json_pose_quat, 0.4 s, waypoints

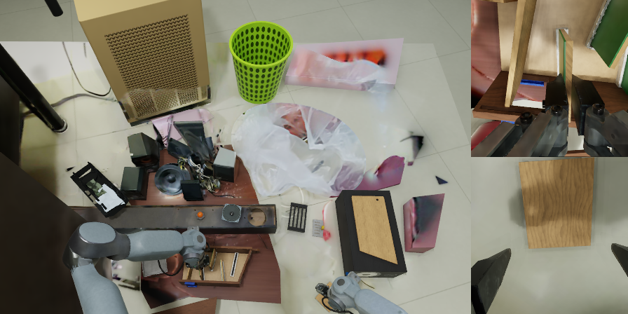R 232 -362 36, 0 0 -100, -71 -70 0, 94. L 337 159 91, -10 0 -100, 13 -99 -2, 6. Camera 74 -16 1528, 48 3 -88, 2 -100 -2
{"right": {"position": [0.232, -0.362, 0.036], "rotation": [0.001, 0.922, -0.387, 0.001], "gripper": 0.094}, "left": {"position": [0.337, 0.159, 0.091], "rotation": [0.004, -0.997, -0.066, 0.049], "gripper": 0.006}}

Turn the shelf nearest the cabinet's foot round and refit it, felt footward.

{"right": {"rotation": [0.002, 0.922, -0.387, 0.000]}, "left": {"position": [0.335, 0.157, 0.084], "rotation": [-0.005, -0.996, -0.078, 0.050], "gripper": 0.000}}
